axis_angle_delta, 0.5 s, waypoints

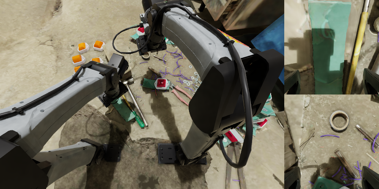R 449 -31 158, 40 14 -91, 30 -95 -1, 72. L 249 130 63, 12 14 -98, 68 -73 -2, 73. Camera 62 -2 563, 37 0 -93, 1 -100 1

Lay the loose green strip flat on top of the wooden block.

right position: -0.8 0.2 2.3; rotation: 0.28 -0.89 -0.36 2.2; gripper: 7.1
left position: -0.6 0.0 -0.3; rotation: 0.87 0.49 -0.01 2.3; gripper: 7.4
